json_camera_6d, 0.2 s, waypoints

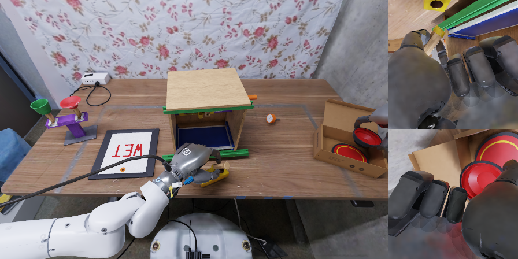R 619 26 626, 42 60 68, 13 70 -70, 82, tips -70 -118 229, -70 -222 228, -20 -142 134, -1 -145 130, 17 -145 120. L 78 121 583, 48 39 79, 11 -92 39, 14, tips -71 155 213, -73 180 215, -35 150 115, -16 152 116, 7 157 113. Camera 609, -1 -68 -74
{"right": {"position": [0.619, 0.026, 0.626], "rotation": [0.896, -0.385, -0.221, 0.131, 0.705, -0.697], "gripper": 0.082, "thumb": [-0.070, -0.118, 0.229], "index": [-0.070, -0.222, 0.228], "middle": [-0.020, -0.142, 0.134], "ring": [-0.001, -0.145, 0.130], "little": [0.017, -0.145, 0.120]}, "left": {"position": [0.078, 0.121, 0.583], "rotation": [-0.872, 0.095, 0.481, 0.113, -0.916, 0.386], "gripper": 0.014, "thumb": [-0.071, 0.155, 0.213], "index": [-0.073, 0.180, 0.215], "middle": [-0.035, 0.150, 0.115], "ring": [-0.016, 0.152, 0.116], "little": [0.007, 0.157, 0.113]}}

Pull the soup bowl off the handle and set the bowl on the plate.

{"right": {"position": [0.619, 0.026, 0.626], "rotation": [0.896, -0.386, -0.222, 0.131, 0.705, -0.697], "gripper": 0.039, "thumb": [-0.070, -0.118, 0.229], "index": [-0.070, -0.222, 0.228], "middle": [-0.020, -0.142, 0.134], "ring": [-0.001, -0.145, 0.130], "little": [0.017, -0.145, 0.120]}, "left": {"position": [0.070, 0.124, 0.593], "rotation": [-0.826, 0.239, 0.511, 0.040, -0.879, 0.476], "gripper": 0.000, "thumb": [-0.071, 0.155, 0.213], "index": [-0.073, 0.180, 0.215], "middle": [-0.035, 0.150, 0.115], "ring": [-0.016, 0.152, 0.116], "little": [0.007, 0.157, 0.113]}}
